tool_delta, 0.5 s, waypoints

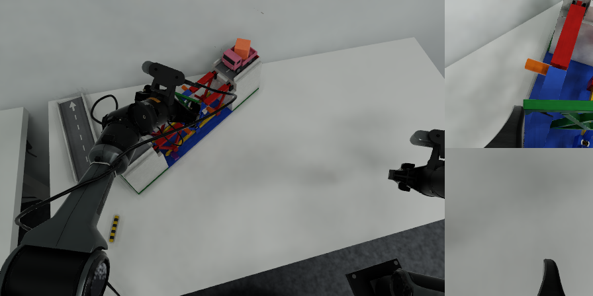R 405 614 220, 7 91 40, 99 0 -17, 44. L -98 589 400, 29 68 67, 91 1 -41, 83. Camera 740, 0 90 43, 100 0 0

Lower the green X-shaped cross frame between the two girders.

R500500500500500500501 L493499506475498520489
